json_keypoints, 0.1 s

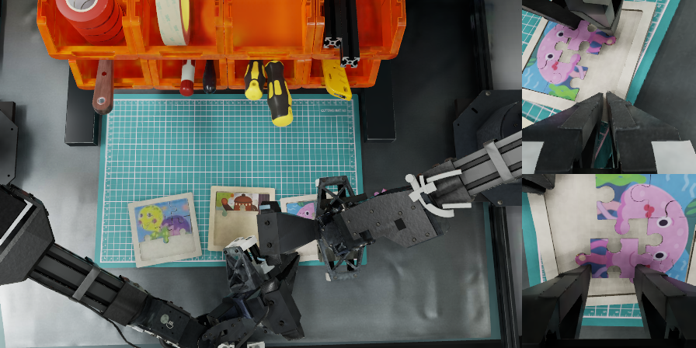R -134 -149 20, 5 -3 -100, 100 8 4, 28. L -181 -83 19, 50 -69 -52, -86 -42 -27, 0. Camera -186 -10 790, 19 -3 -98, -2 -100 3
{"right": {"points": [-139.5, -145.4, 140.2, -157.9, -150.8, 19.3, -109.9, -147.2, 21.4]}, "left": {"points": [-241.3, -0.3, 81.6, -189.5, -87.5, 16.5, -172.3, -79.1, 22.0]}}

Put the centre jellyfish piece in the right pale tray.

{"right": {"points": [-136.5, -139.5, 145.1, -153.5, -142.7, 24.4, -109.7, -139.5, 26.1]}, "left": {"points": [-240.8, 0.5, 77.7, -189.5, -85.6, 10.9, -172.2, -77.2, 16.4]}}
